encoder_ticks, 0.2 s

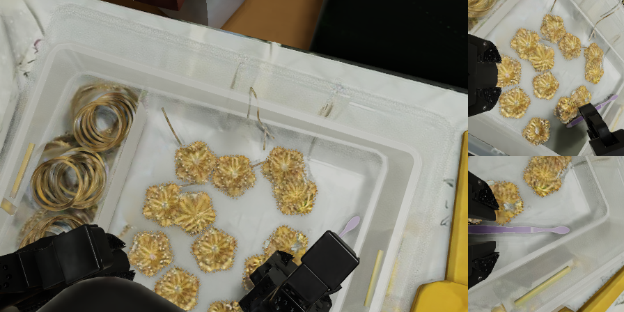R joints 17 -12 42 -103 -56 9 -72, 222 -77 30, 37 -21 -91, -50 -87 0, 27. L joints 44 34 -11 -136 -15 45 -32, 174 163 98, 30 -40 -87, -81 -59 0, 0. Camera 162 5 977, 21 6 -98, 26 -96 0
2242,1913,2526,875,1414,2150,1223,27,2547,2435,1923,500,1878,2555,1685,0

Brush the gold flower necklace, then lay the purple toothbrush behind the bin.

2227,1907,2543,892,1401,2128,1226,27,2547,2435,1923,500,1878,2555,1685,0
